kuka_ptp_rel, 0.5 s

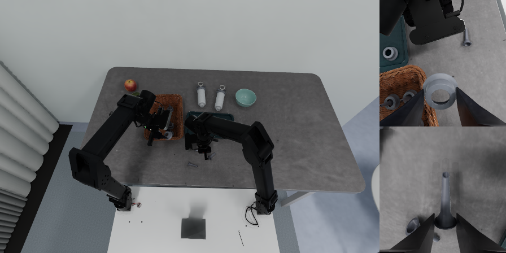R joints 46 117 86 -61 6 -48, 266 -52 35, 2 -10 -100, 100 9 1, 21. L joints -20 85 79 -70 28 81, 258 128 193, 3 -50 -86, -97 19 -14, 31. Camera -185 22 953, 54 0 -84, 2 -100 1

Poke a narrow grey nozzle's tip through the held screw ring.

R: PTP_REL {A1 -6.29, A2 -21.39, A3 -28.74, A4 40.13, A5 -21.94, A6 4.06}
R: GRIP(0.0)
L: PTP_REL {A1 -15.34, A2 -3.41, A3 -9.73, A4 22.85, A5 -8.69, A6 -18.37}
L: GRIP(0.0)
